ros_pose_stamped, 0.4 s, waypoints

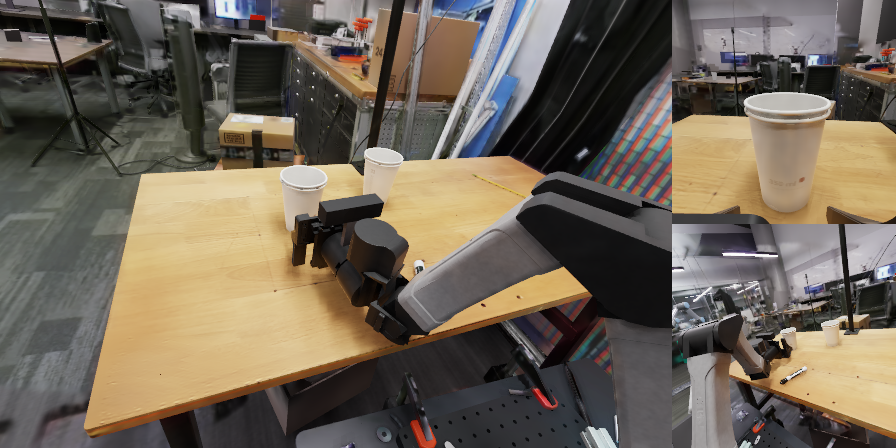R 496 237 33, 99 13 5, 13 -99 1, 74. Camera 27 395 393, 76 -33 -56, -32 -94 11
pose: {position: {x: 0.4961, y: 0.2365, z: 0.0326}, orientation: {x: -0.686, y: -0.046, z: -0.725, w: 0.044}}
gripper: {position: 0.0740}

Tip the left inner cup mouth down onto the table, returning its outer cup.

pose: {position: {x: 0.5658, y: 0.2423, z: 0.0203}, orientation: {x: -0.696, y: -0.046, z: -0.715, w: 0.040}}
